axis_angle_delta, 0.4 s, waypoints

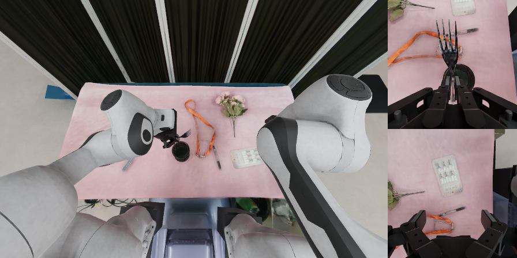R 329 -254 310, -1 0 -100, -100 2 1, 85. L 359 87 221, 4 -41 -91, -100 -9 0, 6. Camera 144 4 849, 39 1 -92, 6 -100 1

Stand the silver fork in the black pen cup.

left position: -2.4 -2.6 0.2; rotation: -0.66 0.03 -0.75 21.0; gripper: 0.0
